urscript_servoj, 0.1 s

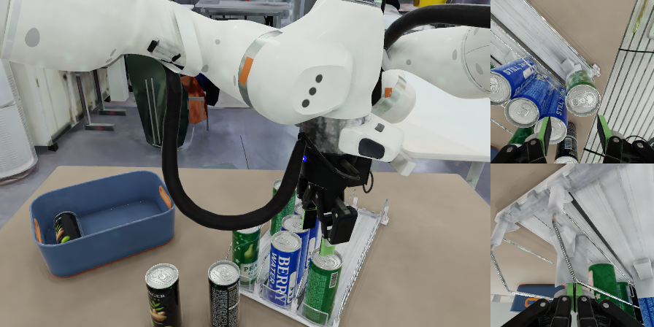R joints 4 30 8 -92 35 107 60, 593 -142 73, -29 55 -79, -89 -46 0, 0. L joints -56 8 -4 -104 1 113 16, 300 -115 177, 0 -1 -100, -96 -27 0, 61. Camera -153 9 562, 87 -1 -49, 0 -100 3
servoj([0.0757, 0.5315, 0.1444, -1.6062, 0.6062, 1.8663, 1.0535]) # right
rq_move(254) # right
servoj([-0.9697, 0.1382, -0.0704, -1.8180, 0.0090, 1.9724, 0.2719]) # left
rq_move(66) # left

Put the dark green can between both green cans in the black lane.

rq_move(255) # right
servoj([-0.9776, 0.1544, -0.0743, -1.7956, 0.0141, 1.9594, 0.2659]) # left
rq_move(65) # left
